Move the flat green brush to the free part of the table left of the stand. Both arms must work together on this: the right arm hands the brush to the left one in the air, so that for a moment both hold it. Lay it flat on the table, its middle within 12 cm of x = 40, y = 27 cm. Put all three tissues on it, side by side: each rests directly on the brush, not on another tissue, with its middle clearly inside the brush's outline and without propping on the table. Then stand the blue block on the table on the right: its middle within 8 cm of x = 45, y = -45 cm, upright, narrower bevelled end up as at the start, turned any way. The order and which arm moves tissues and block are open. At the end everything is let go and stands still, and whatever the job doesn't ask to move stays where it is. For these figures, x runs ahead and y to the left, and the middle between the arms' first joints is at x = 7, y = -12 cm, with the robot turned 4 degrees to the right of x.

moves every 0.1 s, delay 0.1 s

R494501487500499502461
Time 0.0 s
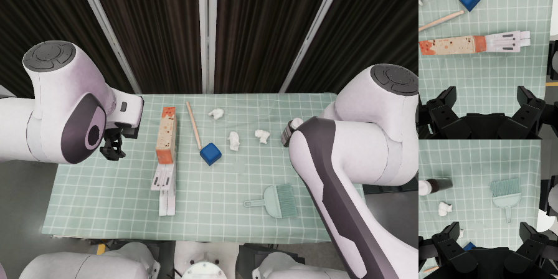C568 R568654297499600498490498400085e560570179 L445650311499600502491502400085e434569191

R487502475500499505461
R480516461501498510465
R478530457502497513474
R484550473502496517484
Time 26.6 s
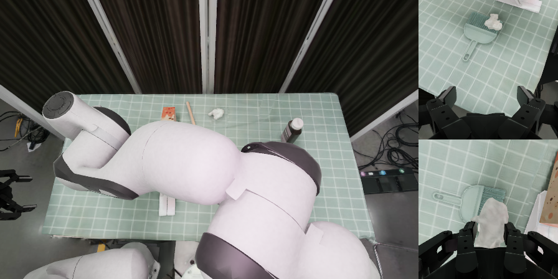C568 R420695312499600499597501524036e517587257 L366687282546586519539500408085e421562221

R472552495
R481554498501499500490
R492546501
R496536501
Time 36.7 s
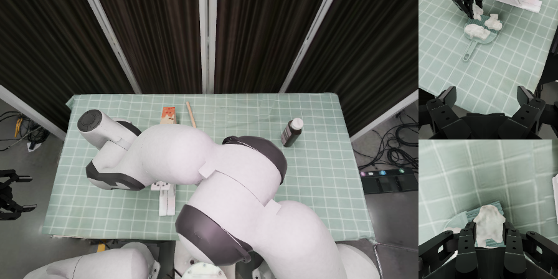C568 R428723318500600500596500473034e513597265 L366687282546586519539500408085e421562221

R499504501
hold
hold
hold
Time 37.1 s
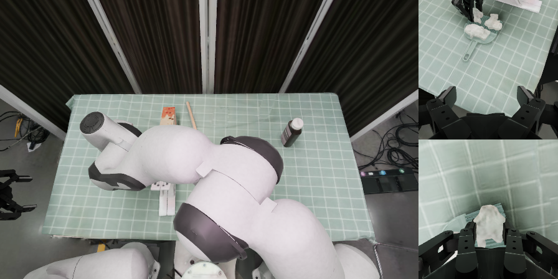C568 R427724319500600500596500473034e512599265 L366687282546586519539500408085e421562221

hold
R500499500500500500523
R500499500500500500523
R500498500500500500523
R500499499500500500522
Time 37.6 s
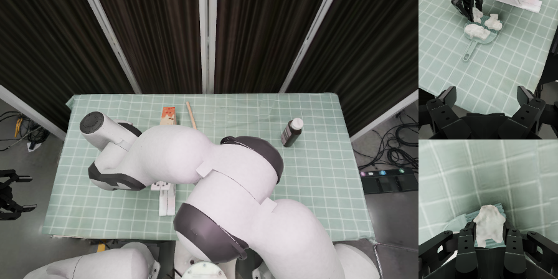C568 R427724319500600500596500473043e512598265 L366687282546586519539500408085e421562221

R500493499500500500514
R500488499
R500474500
R501467499
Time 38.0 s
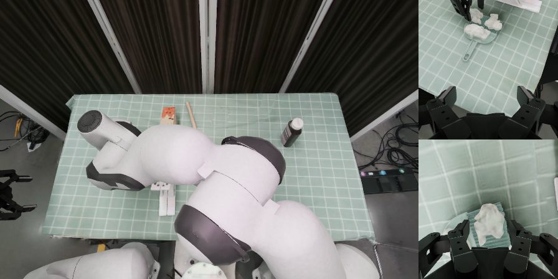C568 R427719319500600501596500473057e514595264 L366687282546586519539500408085e421562221

R506453499499498500500
R510444499499494500500
R522440501499489501500
R532444501499486501500
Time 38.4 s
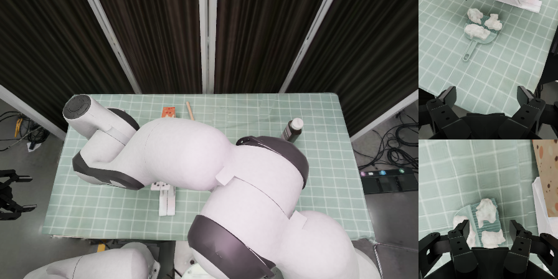C568 R431696319500600501598500482057e522585258 L366687282546586519539500408085e421562221

R548459502499484500500
R556469503499482500500
R562483503499481501500
R564491504499480502500
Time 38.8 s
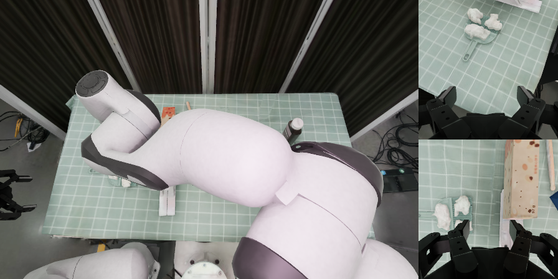C568 R454682321501600500600499508057e535572250 L366687282546586519539500408085e421562221

R564502503500479501500
R563507503500479501500
R561517503500480501500
R560523505499481501500
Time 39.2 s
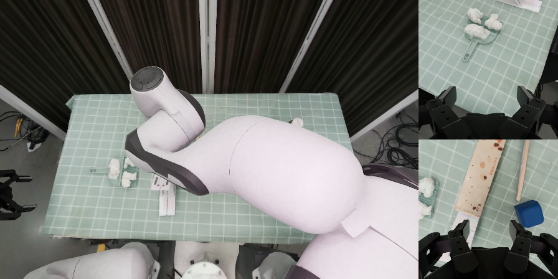C568 R481684323501600500593500538057e546566243 L366687282546586519539500408085e421562221

R553535504500483501500
R547541504500485502500
R536547503500488501500
R528549504500492501500
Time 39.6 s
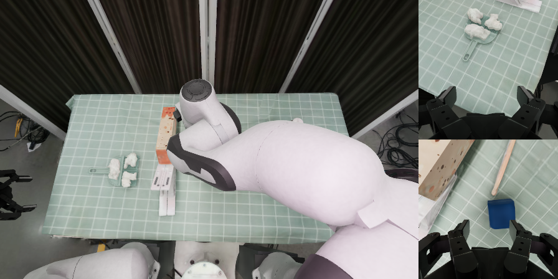C568 R502701324500600499582501557057e549566244 L366687282546586519539500408085e421562221

R515539504501496501500
R509528502
R504510502
R500502502
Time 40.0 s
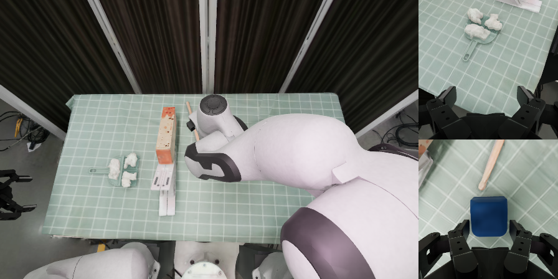C568 R507713325499600499580501560057e549569252 L366687282546586519539500408085e421562221

hold
hold
hold
hold
R500503500500500500528
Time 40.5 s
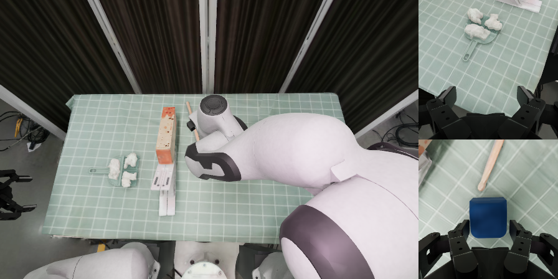C568 R507713325499600500580501560057e549570253 L366687282546586519539500408085e421562221

R500506500500499500528
R499509500500499500524
R499509501500500500515
R499508501500500500506
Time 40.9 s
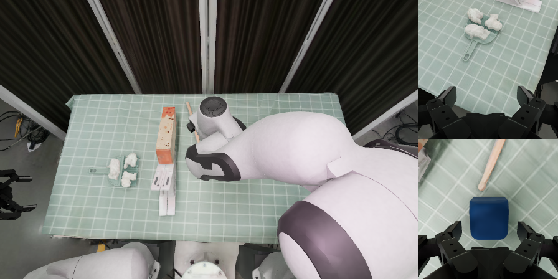C568 R507715325499600499580501560085e548570254 L366687282546586519539500408085e421562221

R499505501
R499506501
R500507501
R500509501
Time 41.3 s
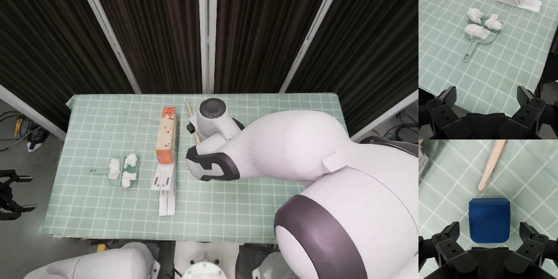C568 R507717325500600499580501561085e548571256 L366687282546586519539500408085e421562221

R499509501
R499508501
R499508501
R499508501
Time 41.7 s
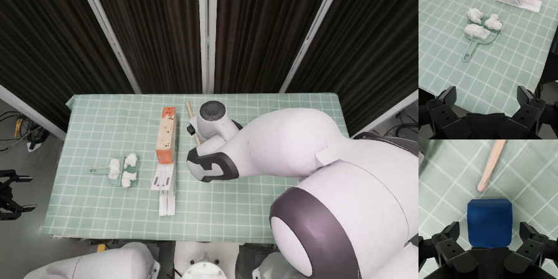C568 R507721325500600499580501561085e547573258 L366687282546586519539500408085e421562221

R499508502501499500500
R499508502
R500505501
R500503501
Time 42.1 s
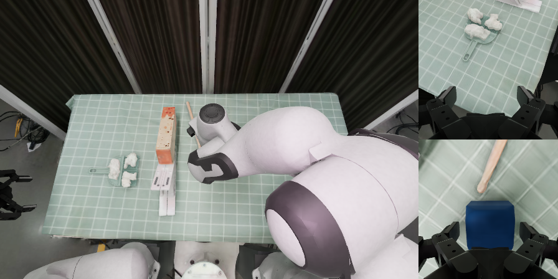C568 R506723325500600500579500561085e546574260 L366687282546586519539500408085e421562221

hold
hold
hold
R500501500500500500460
R499501500500500500460
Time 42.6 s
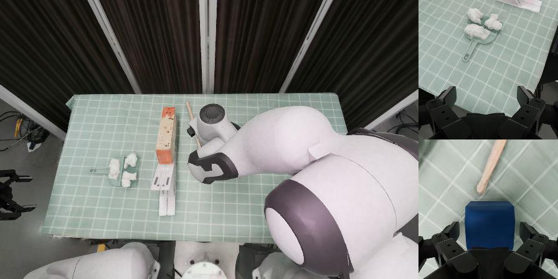C568 R506723325500600500579500561081e546574260 L366687282546586519539500408085e421562221

R499501500500500500460
R500501501500500500460
R501501501500500500460
R500502500500500500460
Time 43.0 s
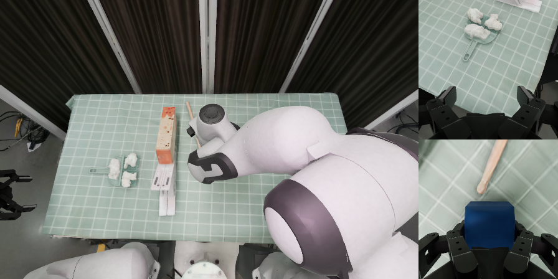C568 R506724325500600500579500561060e546574260 L366687282546586519539500408085e421562221

R507490498500500500460
R514477496500500500460
R535466490499504500490
R548466485499507500490
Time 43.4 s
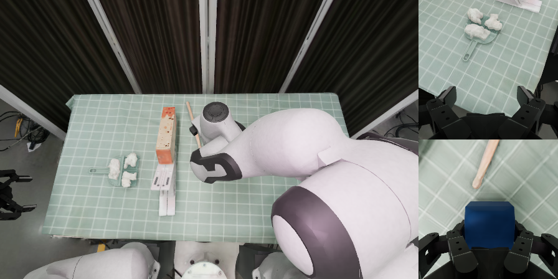C568 R513716324500600500581500559060e550570253 L366687282546586519539500408085e421562221

R560478481500509500490
R561486481500511501490
R562493481500512501490
R563495482500513501490
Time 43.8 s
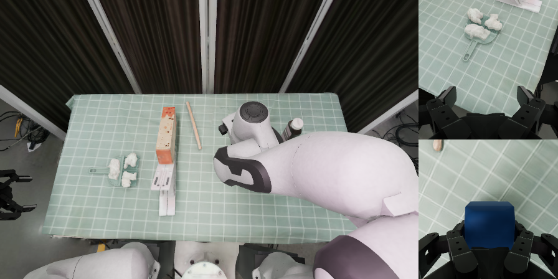C568 R538709316500600499589501545060e557564239 L366687282546586519539500408085e421562221

R563498482500513500490
R562500482500513500490
R563503483501513500490
R563507482501512500490
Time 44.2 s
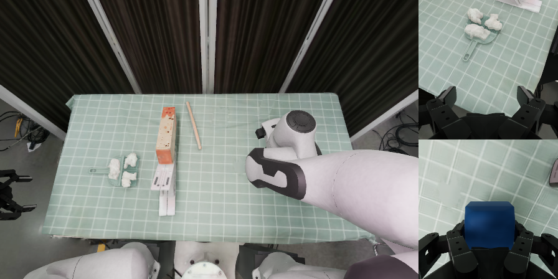C568 R565710309500600499597500525060e562562233 L366687282546586519539500408085e421562221

R558515483500509500490
R553520485500507500490
R537525492500504500490
R523525495
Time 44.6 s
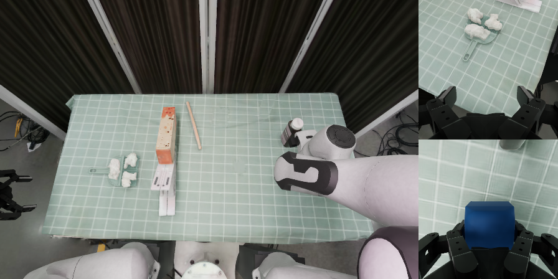C568 R588718302500600499599500514060e567563237 L366687282546586519539500408085e421562221

R506517499
R502511500
R501503501
hold
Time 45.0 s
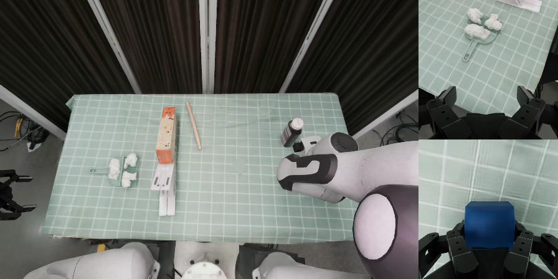C568 R590723301500600499599500514060e569565244 L366687282546586519539500408085e421562221

hold
hold
hold
hold
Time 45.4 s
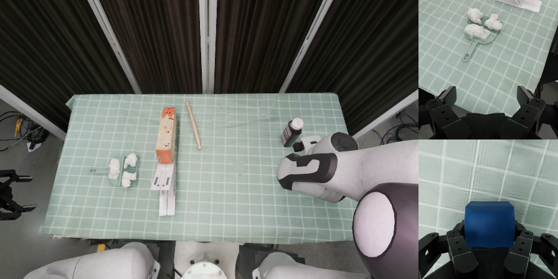C568 R590723302500600500599500514060e569565244 L366687282546586519539500408085e421562221

hold
R500500499500501500525
R500500499500501500525
R499501500500500500525
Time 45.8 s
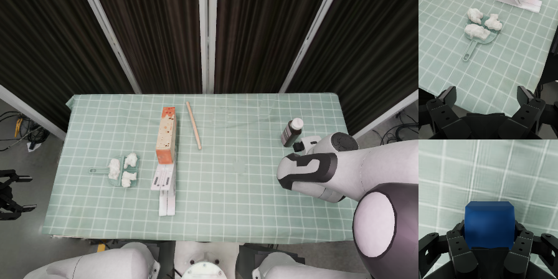C568 R590723301500600499599500514067e569565244 L366687282546586519539500408085e421562221

R499501500500500500518
R500490500500500500509
R501479500
R501479499
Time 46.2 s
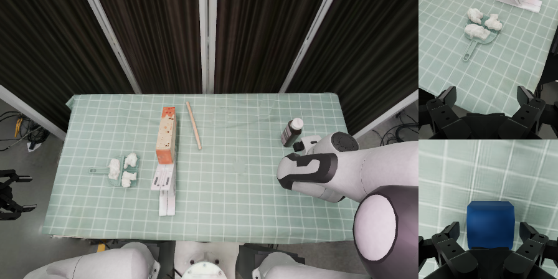C568 R590719302499600500599501514085e569564241 L366687282546586519539500408085e421562221

R500488498
R500476498
R500454499
R500439495
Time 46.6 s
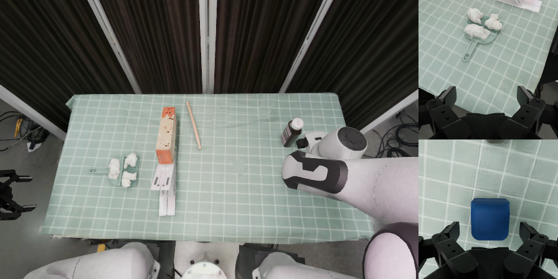C568 R589707302499600500599501514085e566562227 L366687282546586519539500408085e421562221

R501446491
R501466492
R501475495
R500489497
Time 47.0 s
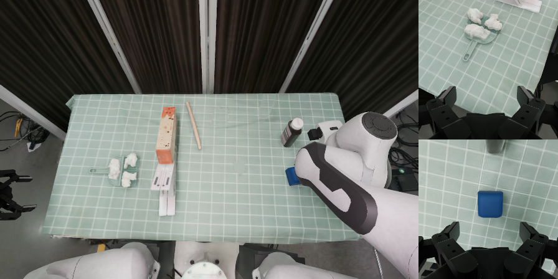C568 R589690299499600500599501514085e562561206 L366687282546586519539500408085e421562221

R501497499
R501502500
hold
hold
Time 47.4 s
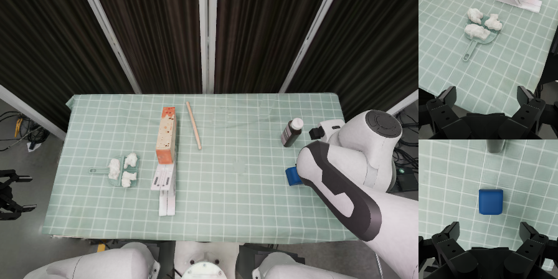C568 R589689299499600500599501514085e561562203 L366687282546586519539500408085e421562221

hold
hold
hold
hold
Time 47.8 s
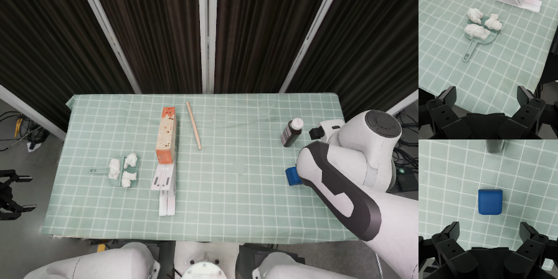C568 R590689299500600500599501514085e561562203 L366687282546586519539500408085e421562221

hold
hold
hold
hold
